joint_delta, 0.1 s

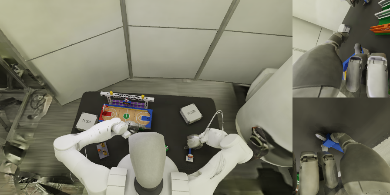R joints 117 -45 -82 88 -132 -49 27, 328 -316 13, 4 -3 -100, -15 -99 2, 17, tips -46 -78 194, -44 -102 195, -28 -73 99, -8 -77 94, 10 -84 84. L joints 79 -58 -6 109 2 -10 -33, 395 40 158, -14 -96 -23, 29 18 -94, 24, tips -49 76 193, -47 108 191, -28 77 99, -7 79 94, 11 85 83. Camera -85 15 1320, 54 2 -84, 7 -100 2

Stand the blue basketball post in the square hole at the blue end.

R517496493510503502508483r500500500 L500501500499500500500502t500501500i500499500m500500500r500500500
